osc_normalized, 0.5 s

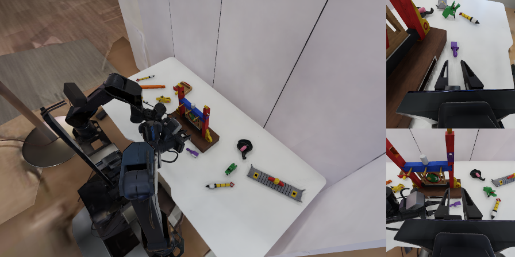R 310 -102 192, 93 2 -36, 1 -100 -1, 27. L 317 -36 40, 27 -86 -43, -95 -31 2, 31. Camera 30 -471 900, 37 43 -82, 76 -65 0

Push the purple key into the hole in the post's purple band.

[0.000, 0.000, 0.000, 0.000, 0.000, 0.000, 0.42, -0.009, -0.046, -0.059, -0.005, -0.009, -0.037, 0.35]
